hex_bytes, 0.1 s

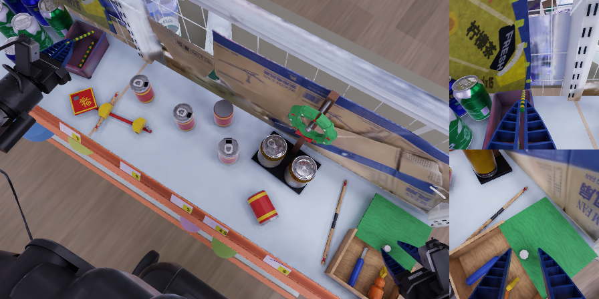R 382 768 -5, -25 76 60, 92 0 38, 40. L -401 721 503, 43 21 88, 89 8 -45, 5. Camera 843, 0 96 29, 100 0 0

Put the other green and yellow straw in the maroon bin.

8008008008008008009B77267DC82C84B7F47A8FE3
